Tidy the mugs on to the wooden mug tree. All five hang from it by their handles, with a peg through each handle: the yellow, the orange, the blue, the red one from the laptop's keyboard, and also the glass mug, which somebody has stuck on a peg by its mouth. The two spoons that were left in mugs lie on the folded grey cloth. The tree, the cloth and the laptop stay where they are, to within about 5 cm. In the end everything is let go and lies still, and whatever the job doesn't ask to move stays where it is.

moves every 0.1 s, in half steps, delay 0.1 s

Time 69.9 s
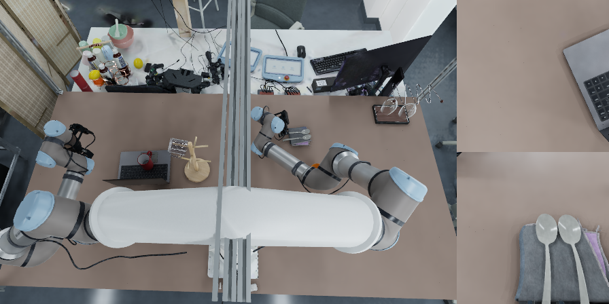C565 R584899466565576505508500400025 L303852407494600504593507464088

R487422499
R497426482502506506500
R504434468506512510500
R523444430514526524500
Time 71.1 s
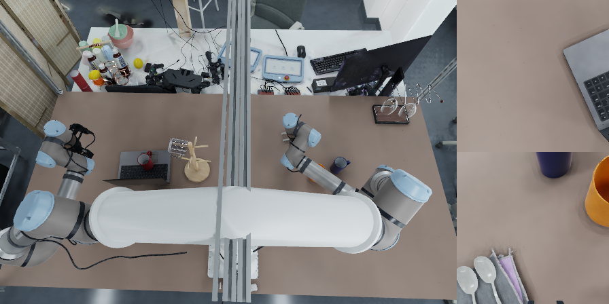C565 R596880428525597507454518413025 L303852407494600504593507464088

R571452304531566570507
R563454316524558564508
R558456325522554558508
R550460348518544549500
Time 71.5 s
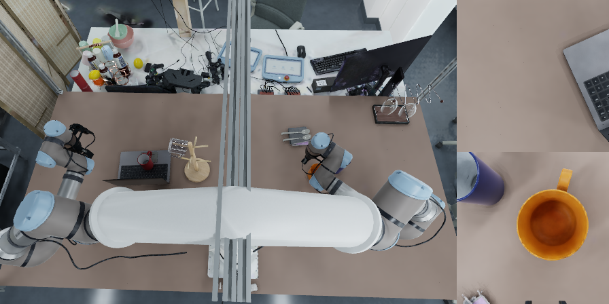C565 R605875406500599517428512432032 L303852407494600504593507464088

R545464367515538541500
R535472395512530530500
R527478418509522522500
R519484440507516517500
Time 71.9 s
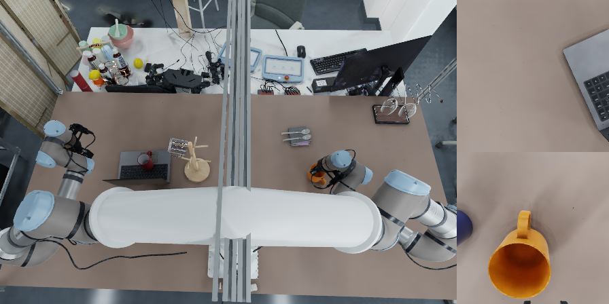C565 R610872391488596524417503445032 L303852407494600504593507464088

R515488457505510511500
R508492473503506507500
R506494482
R503496490
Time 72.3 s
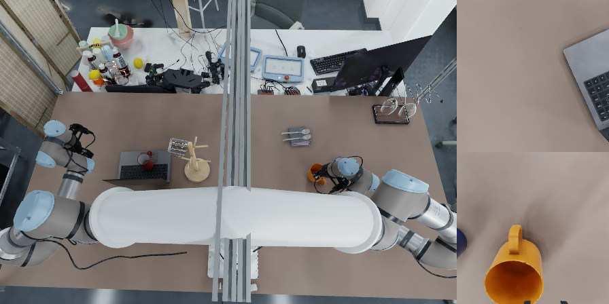C565 R612870386484595526415500448032 L303852407494600504593507464088

R502498495
hold
hold
hold
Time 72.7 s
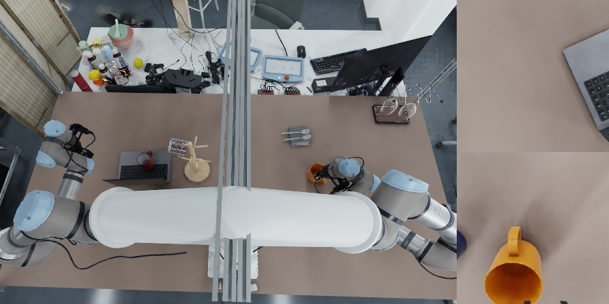C565 R612870386484595526414500448032 L303852407494600504593507464088

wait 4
R498516505
R495532509
R492560516
R488582522
R487586525
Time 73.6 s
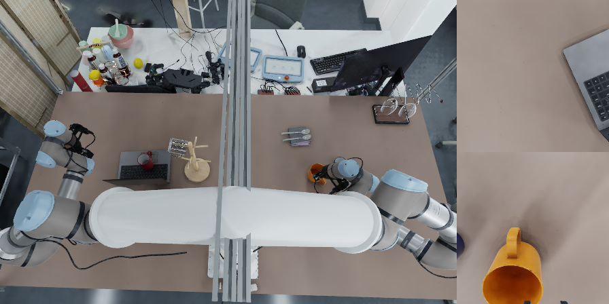C565 R612875387484595526414500448032 L303852407494600504593507464088

R487584525
R488578522
R487572521
R488564518
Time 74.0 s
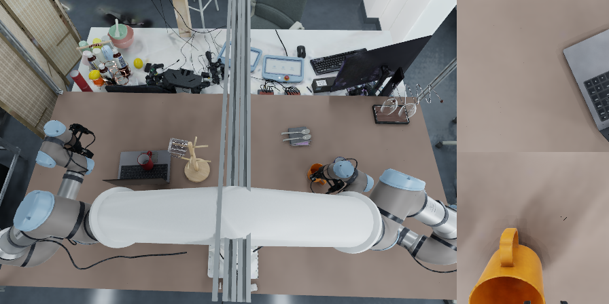C565 R610884389484595526414500448032 L303852407494600504593507464088

R490556517
R493544514
R494536511
R497524508
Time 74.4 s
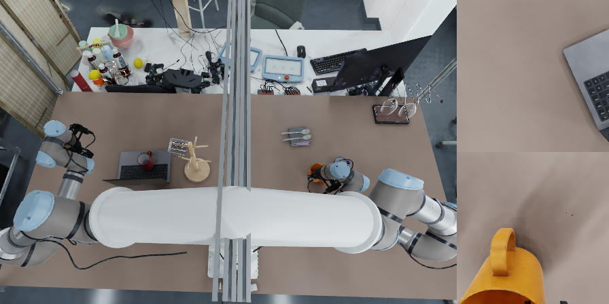C565 R609891391484595526414500448032 L303852407494600504593507464088

R498516505
R497508503
R499504503
hold
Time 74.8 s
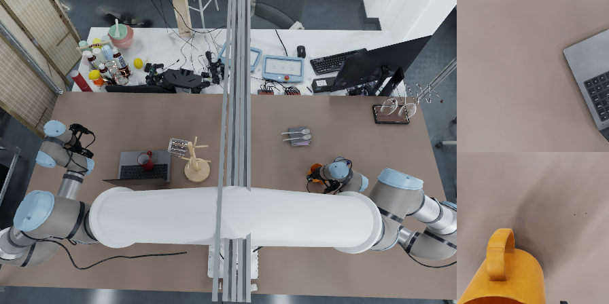C565 R609892392484595526414500448032 L303852407494600504593507464088

hold
hold
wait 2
R500498500500500500468
R500498500500500500468
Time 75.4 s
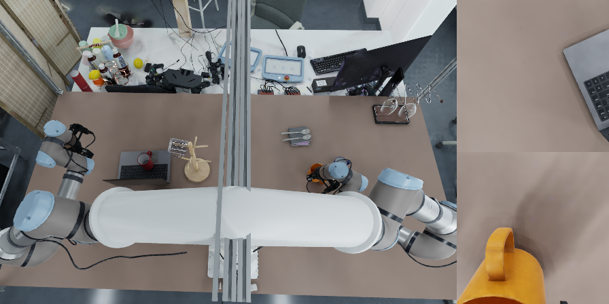C565 R609893392484595526414500448032 L303852407494600504593507464088

R500500500500500500468
hold
R500500500500500500482
R500500500500500500494
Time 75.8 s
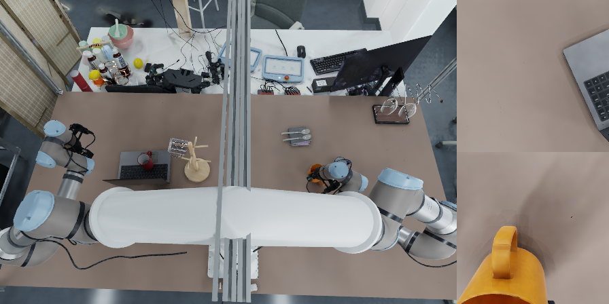C565 R609893392484595526414500448007 L303852407494600504593507464088

R500498500500500500494
R502498499500500500494
R502482499
R502468499
R491460499501494497494
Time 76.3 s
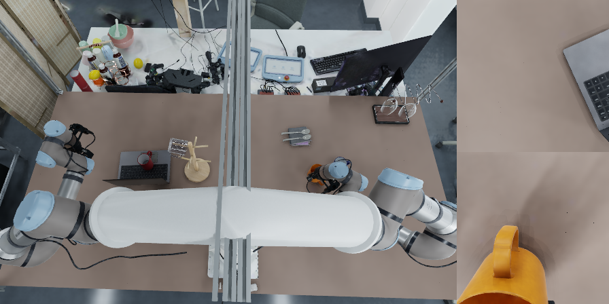C565 R609891392484595526414500448007 L303852407494600504593507464088

R480456498502488495494
R445460499502470488494
R415466498503454481494
R372470499504432472494
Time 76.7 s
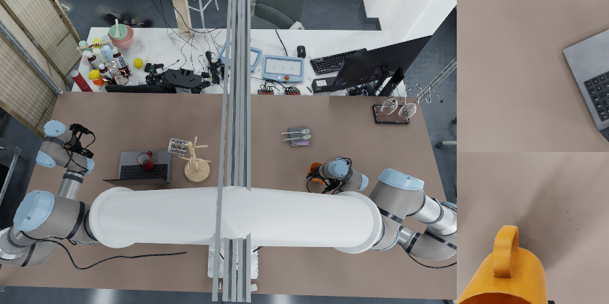C565 R605886392485595526418503442007 L303852407494600504593507464088

R341474496505416465494
R319476497506404461494
R306476496505398459494
R299476494505394459494
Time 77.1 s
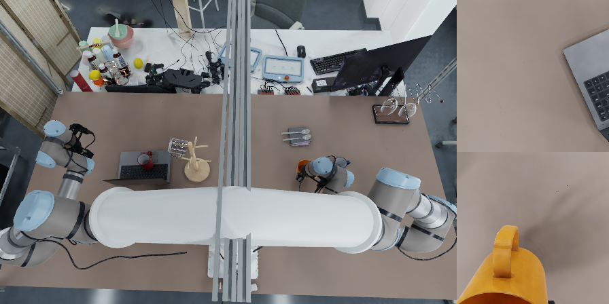C565 R586883392490597523445514418007 L303852407494600504593507464088

R296478493505392459494
R294478494505392459494
R294478494505392459494
R292480495504390457494
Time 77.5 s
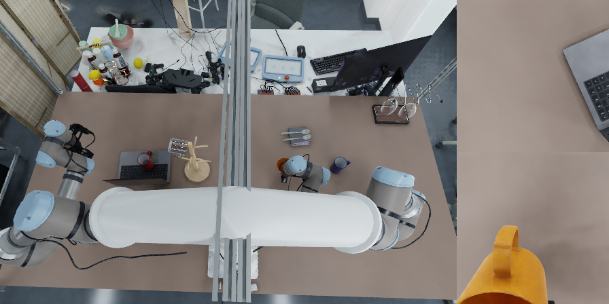C565 R561881392497597522489522403007 L303852407494600504593507464088

R292482495504390457494
R292482495504390457494
R290482495504390457494
R299484494502396458494
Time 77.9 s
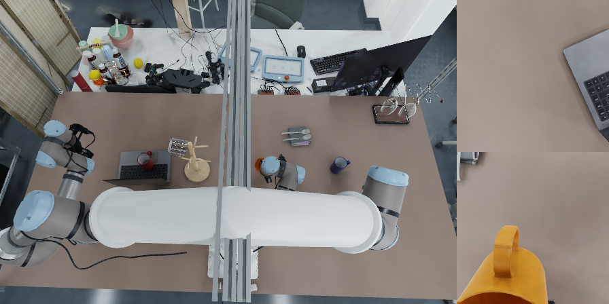C565 R537879391503597524537521410007 L303852407494600504593507464088

R306484496502400458494
R321486496502404458494
R334488497501404456494
R343488497505406459494
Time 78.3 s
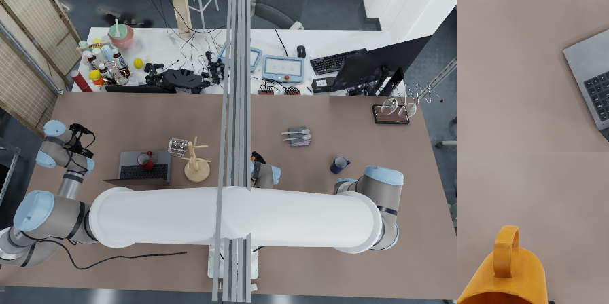C565 R514877391509596528573512433007 L303852407494600504593507464088

R346490499507406460494
R360492497508418466494
R374494498508428471494
R398498499506444478494
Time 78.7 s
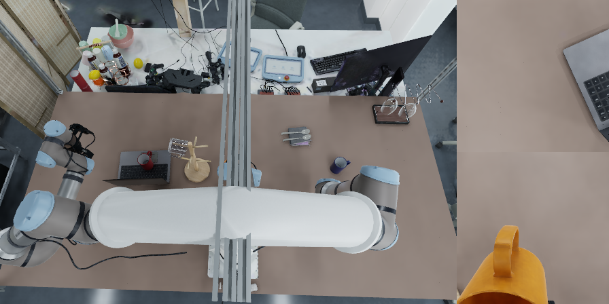C565 R497876391513593535594500465007 L303852407494600504593507464088

R417498497504456483494
R437500500504470488494
R452502500503478492494
R469502498502488495494
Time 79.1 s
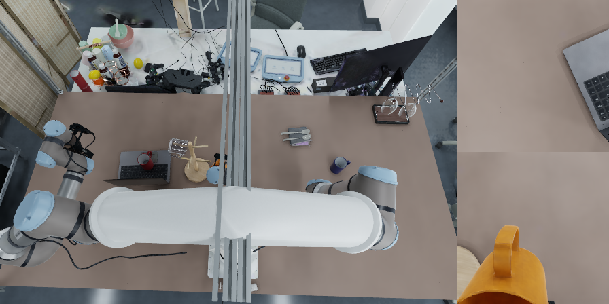C565 R488876391513591539598494481007 L303852407494600504593507464088

R480502498501492497494
R488500496
R492500497
R495500498
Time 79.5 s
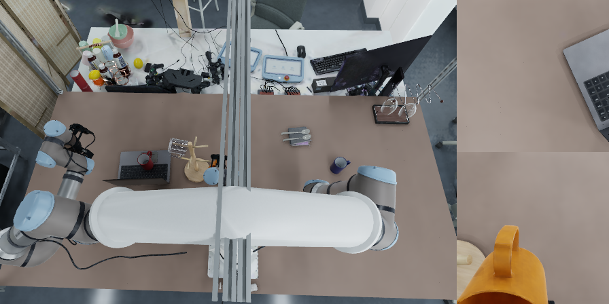C565 R486876391513591539599493484007 L303852407494600504593507464088

R495500498
R496500500
hold
hold
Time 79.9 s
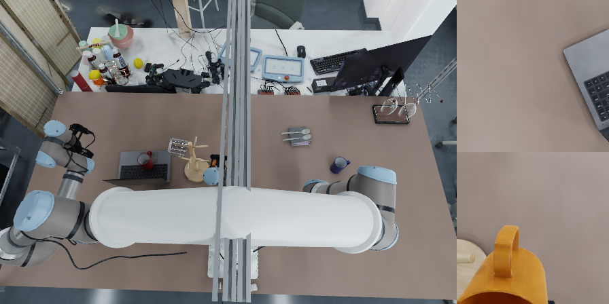C565 R485876391512591539599493485007 L303852407494600504593507464088

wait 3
R494504500503496497494
R487506501503490492494
R477508501503490492494
R468510502503492492494
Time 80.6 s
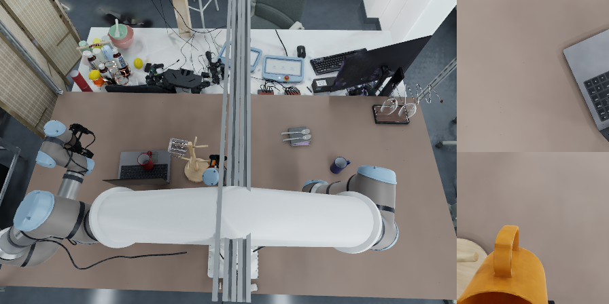C565 R484876391513590541599492487007 L303852407494600504593507464088

R461512505502494495494
R455512506
R451514507
R449514508
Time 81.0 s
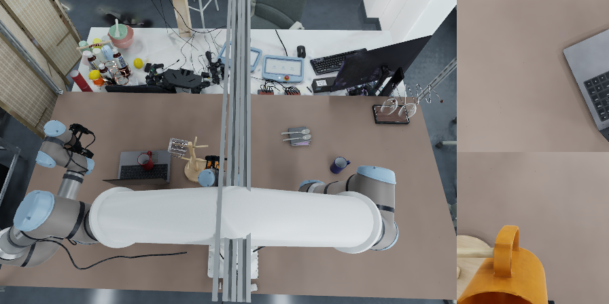C565 R479878392514590542599490489007 L303852407494600504593507464088

R451516507
R453516506
R459522506
R467526505
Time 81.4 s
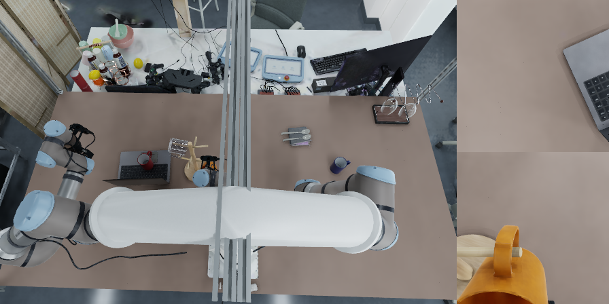C565 R473880393514590542599489490007 L303852407494600504593507464088

R478526505
R486524503
R492518501
R496510500
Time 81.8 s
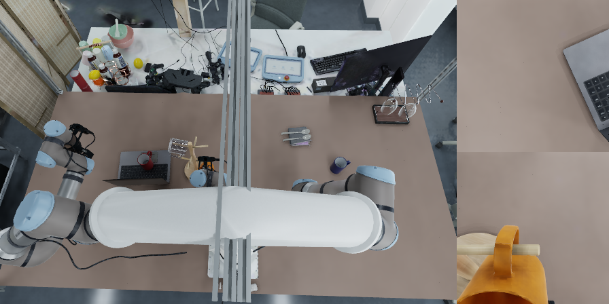C565 R471883393514590542599489490007 L303852407494600504593507464088

R497506499
hold
hold
hold
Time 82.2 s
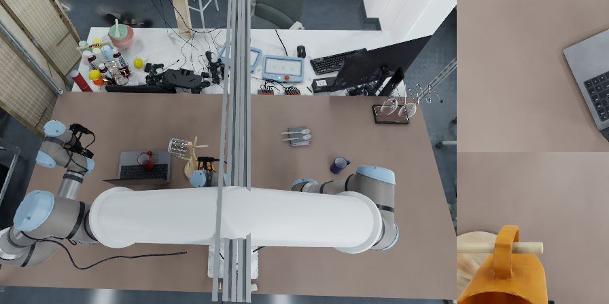C565 R470884393514590542599489490007 L303852407494600504593507464088

hold
R500500500500500500522
R500498500500500500522
R500498500500500500522
R500498500500500500522
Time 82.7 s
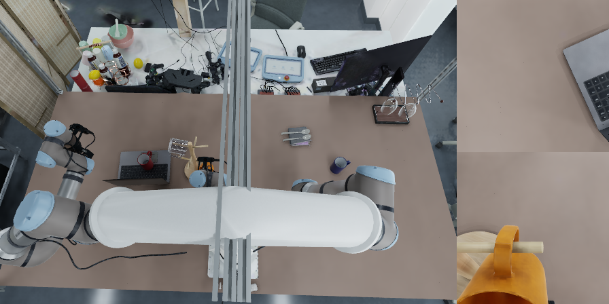C565 R470884393514590542599489490017 L303852407494600504593507464088

R500498500500500500512
hold
R499480492
R496464484
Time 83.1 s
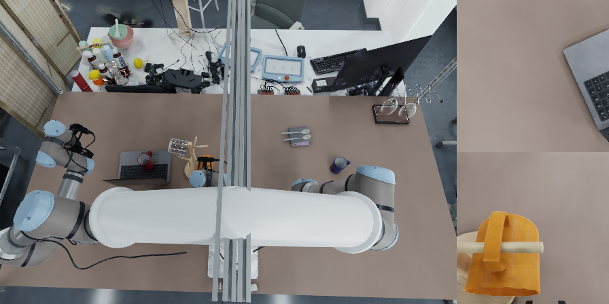C565 R470883393514590542599489489028 L303852407494600504593507464088

R492446475
R490434470
R513432473497506499500
R535434479495512498500
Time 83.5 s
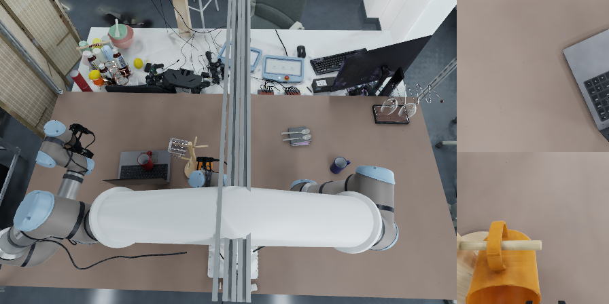C565 R470877390514590542599489489028 L303852407494600504593507464088

R585436491490522497500
R627436499488530496500
R672442513487538495500
R700448519489542494500
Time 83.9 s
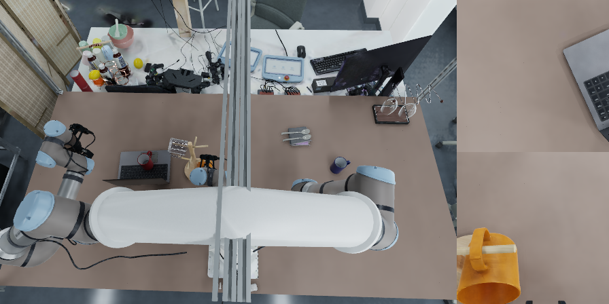C565 R480869389519591537597488481028 L303852407494600504593507464088

R718458525493544494508
R728466529497544497508
R734482533503544501517
R735494535508544503517
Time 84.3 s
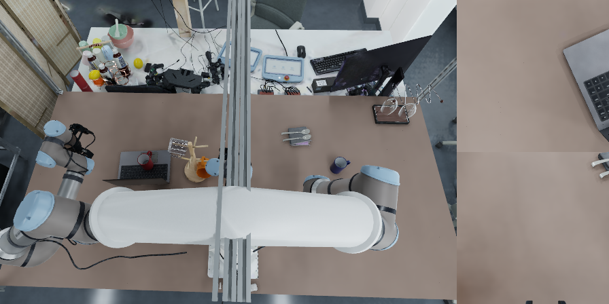C565 R506864392526592530592485464035 L303852407494600504593507464088

R736508537511544506519
R736516537514546507517
R735526535515546509519
R735530535515546511517
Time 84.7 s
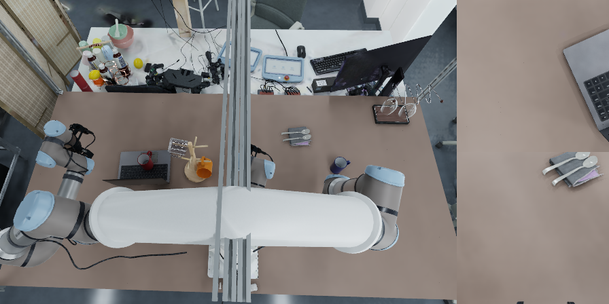C565 R534865396530591529584490447052 L303852407494600504593507464088

R734534531513548512518
R735534529513550512516
R736532526509550511516
R737528524509552511514
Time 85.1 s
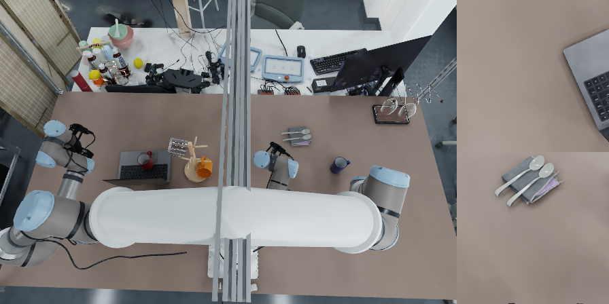C565 R561869400531591528572497431068 L303852407494600504593507464088

R738522521504552509515
R737518519503552507513
R737514515500552506513
R737510513498550505512
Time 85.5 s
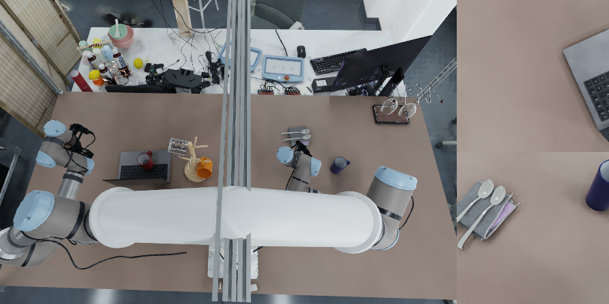C565 R590872403533591523556501417082 L303852407494600504593507464088

R734506512497548503506
R731502511497546503505
R716500509497540503500
R698500507496536502500
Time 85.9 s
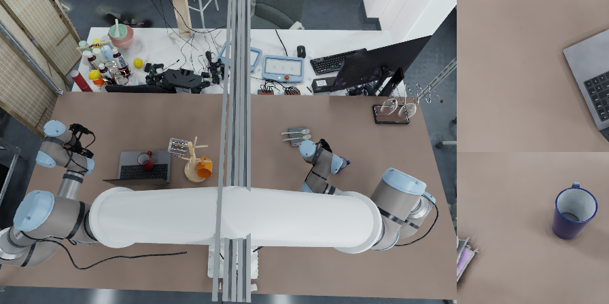C565 R617872405535592515538501408088 L303852407494600504593507464088

R665498506498528501500
R636500505498522501500
R605500502498516501500
R581500501498512501500
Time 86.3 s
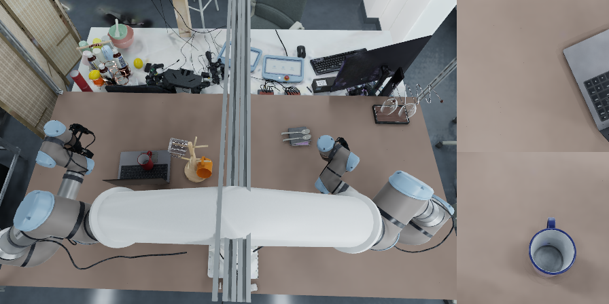C565 R636872406536593511528500404088 L303852407494600504593507464088

R561500501498508501500
R548500500500506500500
R532500500
R522500500
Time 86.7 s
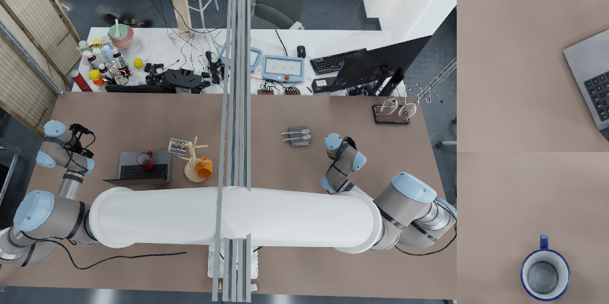C565 R642872406536593509524500403088 L303852407494600504593507464088

R514500498
R511502500
R508502499
R506502500
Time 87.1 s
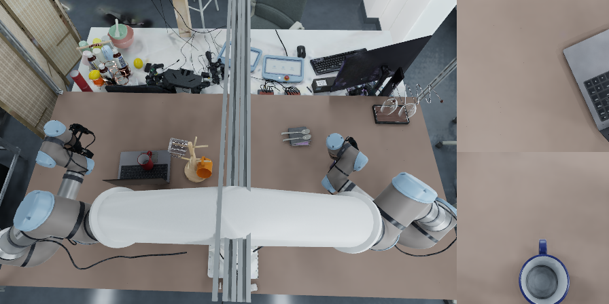C565 R644872406537593509524500403088 L303852407494600504593507464088

hold
hold
hold
hold
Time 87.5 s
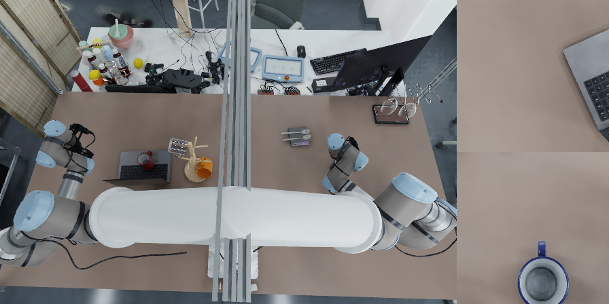C565 R645872406537593509524500403088 L303852407494600504593507464088

hold
R505514502
R512530504
R524556505
R533578506500502500500
R535584505
R533584506
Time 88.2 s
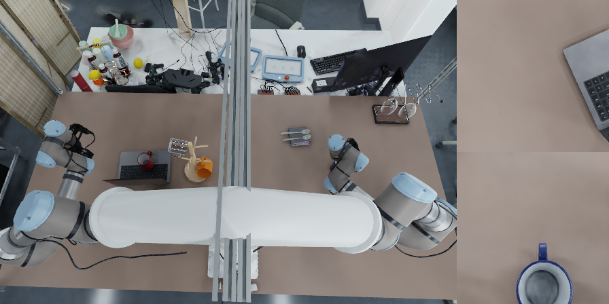C565 R648879407537593509523500403088 L303852407494600504593507464088

R530576505
R528572504
R523562503
R520554502
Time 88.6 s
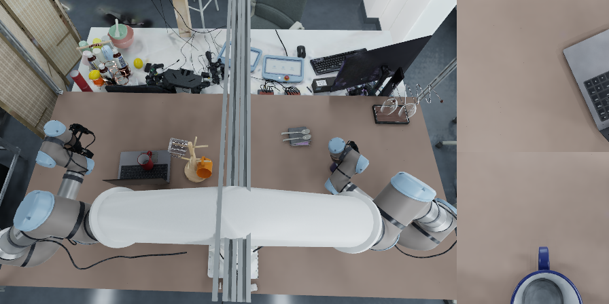C565 R651888407537593509523500403088 L303852407494600504593507464088

R516544502
R512534502
R507524501
R504514500
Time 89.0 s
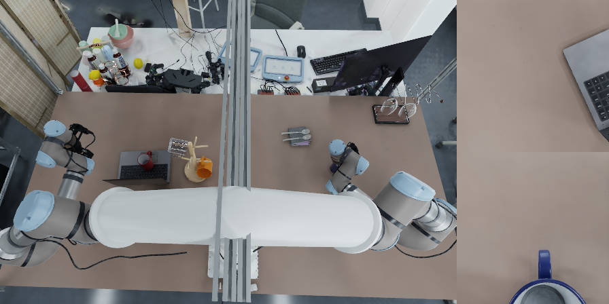C565 R653893408537593509523500403088 L303852407494600504593507464088

R500508500
R500504500
hold
hold
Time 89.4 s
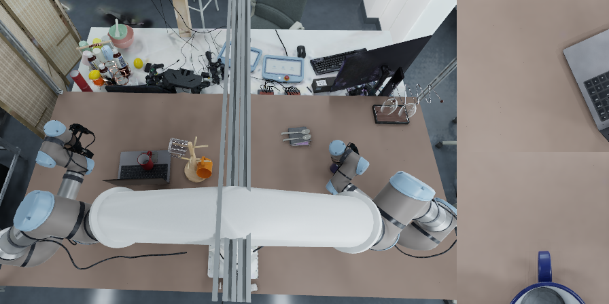C565 R654894408537593509523500403088 L303852407494600504593507464088

hold
R498500501500500500460
R498500501500500500460
R498498501500500500460
R497496499
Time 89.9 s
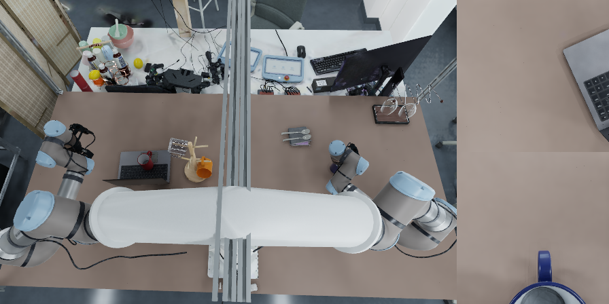C565 R654894408537593509523500403074 L303852407494600504593507464088

R497480499500500500460
R497460499500500500460
R486450497501496502460
R474444495503492503460
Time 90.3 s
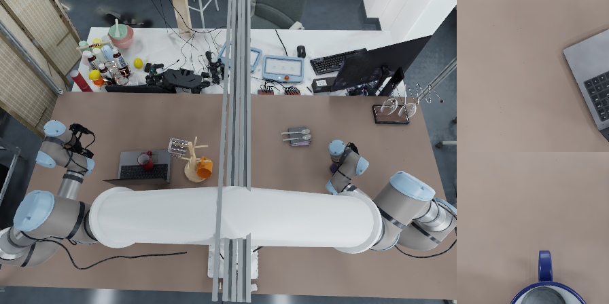C565 R653891408537593509523500403071 L303852407494600504593507464088

R436448492507478506490
R400452487510466509490
R352454483516448513490
R315456477519436516490
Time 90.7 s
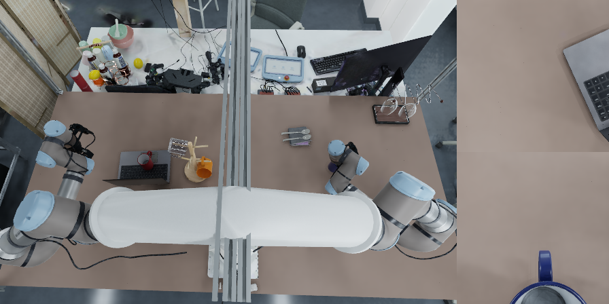C565 R644885407533593515533504406071 L303852407494600504593507464088

R290456472523426519490
R275454467525422520490
R267454464525420520490
R263454461527418519490
